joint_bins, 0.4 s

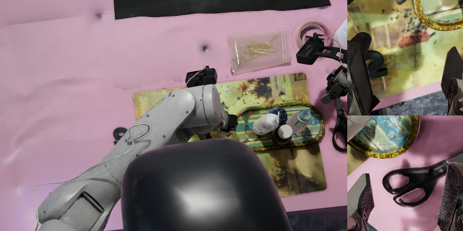R joints -16 -26 10 -74 1 -34 81, 382 -396 104, -18 23 -96, 66 -69 -29, 50. L joints 47 -95 -35 -82 52 55 -88, 334 -124 105, 0 -31 -95, -5 -95 31, 49. Camera 103 21 1303, 22 -3 -97, -14 -99 0

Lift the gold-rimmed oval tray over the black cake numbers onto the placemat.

129 128 128 129 129 128 128 107 128 128 128 128 128 128 128 105
